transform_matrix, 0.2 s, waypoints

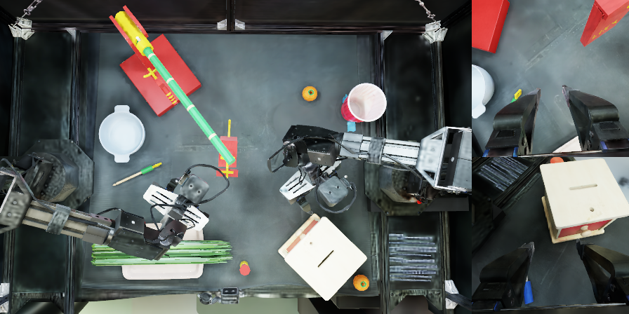R -62 -222 132, -66 -42 -62, -58 81 7, 58. L -17 109 121, 55 -16 -82, -53 -82 -20, 30. Camera -6 4 1005, 6 -2 -100, 0 -100 2
right matrix: -0.479 -0.578 -0.661 -0.062 -0.403 0.813 -0.420 -0.222 0.780 0.065 -0.623 0.132; gripper: 0.058
left matrix: 0.643 -0.534 0.549 -0.017 -0.546 -0.822 -0.160 0.109 0.537 -0.197 -0.820 0.121; gripper: 0.030

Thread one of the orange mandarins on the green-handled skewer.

right matrix: -0.550 -0.652 -0.522 -0.037 -0.555 0.752 -0.354 -0.252 0.624 0.095 -0.776 0.167
left matrix: 0.644 -0.663 0.382 -0.002 -0.677 -0.726 -0.120 0.139 0.357 -0.181 -0.916 0.106; gripper: 0.028
